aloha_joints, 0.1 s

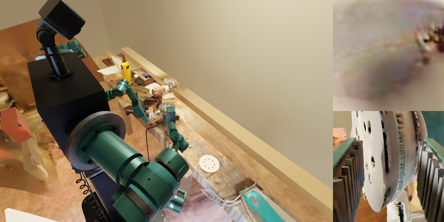R joints -82 100 73 -82 41 34 38, 439 100 139, 47 81 -35, -19 -29 -94, 28. L joints 72 99 -57 -110 6 110 -22, 325 210 84, 31 -15 -94, -42 -91 0, 69. Camera -57 -586 894, 43 62 -65, 82 -57 0
[1.264, 1.736, -0.996, -1.912, 0.109, 1.921, -0.380, 0.86, -1.433, 1.751, 1.279, -1.431, 0.720, 0.596, 0.668, 0.36]

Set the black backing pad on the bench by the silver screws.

[1.265, 1.736, -0.991, -1.912, 0.111, 1.927, -0.378, 0.80, -1.411, 1.734, 1.247, -1.406, 0.731, 0.567, 0.692, 0.35]
